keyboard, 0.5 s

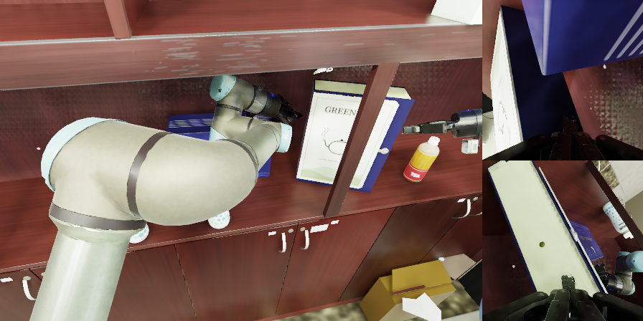R 526 427 664, -91 33 26, -39 -44 -81, 0. L 193 427 751, 80 48 36, -23 -30 92, 1. Camera 688, 0 64 77, 100 -1 0

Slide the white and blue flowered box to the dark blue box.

R> a21 w3 L> d17 s4 x1
